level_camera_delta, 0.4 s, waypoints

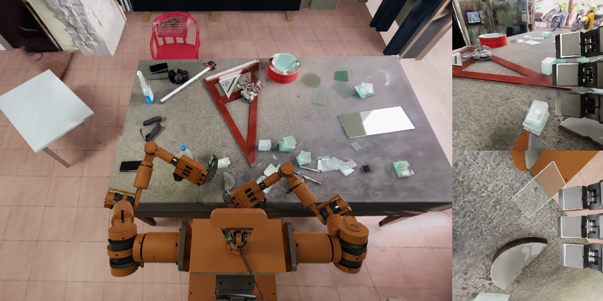R 80 1345 414, -2 91 42, 95 16 -29, 53, tips -133 -50 134, -153 -110 131, -131 -140 130, -107 -164 117. L -145 1212 584, 15 51 85, 93 -37 5, 44, tips -133 60 129, -139 111 126, -114 137 127, -89 161 115. Camera 1374, -1 87 49, 100 1 0

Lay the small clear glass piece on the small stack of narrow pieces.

R482499497500496501499i500500500m500500500 L500500500500500500498i500500500m500500500r500500500
